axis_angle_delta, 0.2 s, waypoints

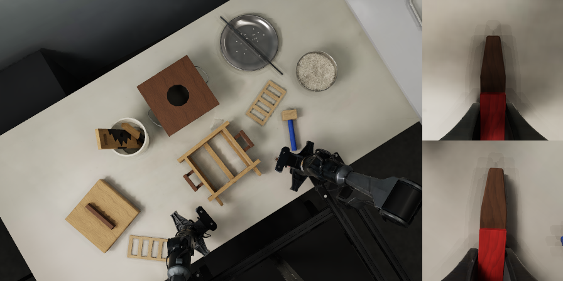R 141 -213 13, 10 8 -99, 62 -79 0, 16. L 139 174 16, 4 -15 -99, -99 -15 -1, 15. Camera 247 52 1331, 8 -5 -100, -52 -86 0

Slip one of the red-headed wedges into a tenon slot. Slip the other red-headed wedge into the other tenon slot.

right position: 0.2 0.0 0.2; rotation: 0.67 -0.43 -0.60 0.7; gripper: 0.8
left position: -0.6 0.4 -0.4; rotation: 0.50 0.83 -0.24 1.6; gripper: 0.7
